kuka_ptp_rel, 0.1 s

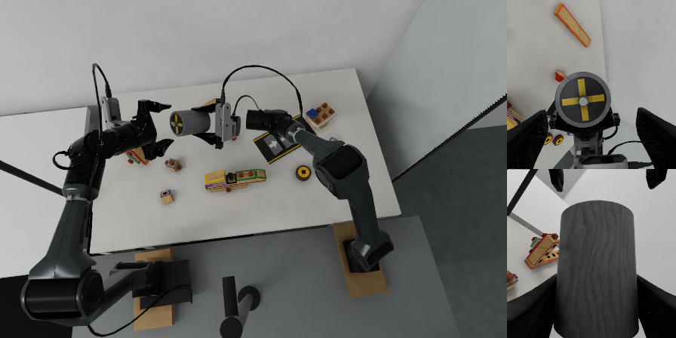R joints 26 128 -89 -63 -55 2, 400 131 200, 27 96 -7, 71 -15 69, 70. L joints -6 74 -66 -33 47 -61, 352 196 277, 61 -45 -66, 68 -13 72, 90. Camera -46 -5 908, 37 -2 -93, -9 -100 -2

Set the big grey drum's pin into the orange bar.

R: GRIP(28.8)
L: PTP_REL {A1 -0.42, A2 0.35, A3 0.10, A4 -0.21, A5 -0.18, A6 0.30}
L: GRIP(90.3)
